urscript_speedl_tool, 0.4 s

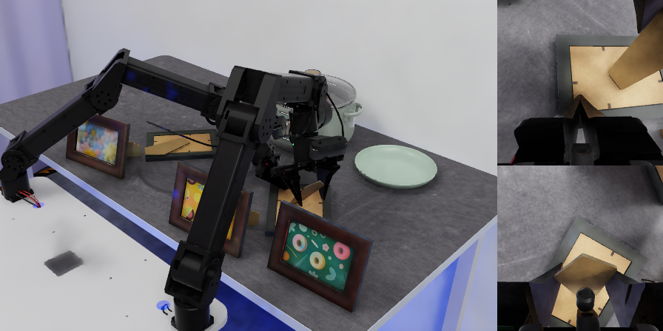R 140 711 1079, 13 95 -29, -91 0 -41, 51. L 85 746 1185, 59 77 -22, -17 -15 -97, 0. Camera 772, 0 50 86, 100 -1 0

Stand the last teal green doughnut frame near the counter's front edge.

speedl(in_tool([0.003, -0.001, 0.000, 0.00, 0.01, 0.01]), a=5) # right
rq_move(221) # right
speedl(in_tool([0.011, 0.001, -0.031, 0.00, 0.02, -0.01]), a=5) # left
rq_move(255) # left
